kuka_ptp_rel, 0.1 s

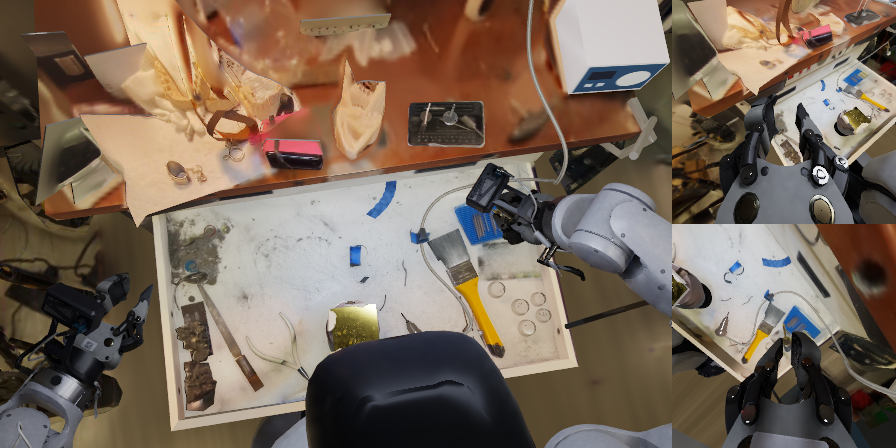R joints 22 -7 -19 -123 -6 -8 58, 378 -259 244, 32 33 -89, 76 -64 4, 10. L joints 69 55 -31 -142 5 -16 44, 316 303 381, 78 -52 -36, -55 -84 1, 24. Camera 184 41 1275, 20 -3 -98, -13 -99 0

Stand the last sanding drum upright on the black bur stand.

R: PTP_REL {A1 0.72, A2 0.79, A3 1.02, A4 0.54, A5 1.20, A6 -0.84, A7 -3.63}
R: GRIP(0.0)
L: GRIP(24.0)
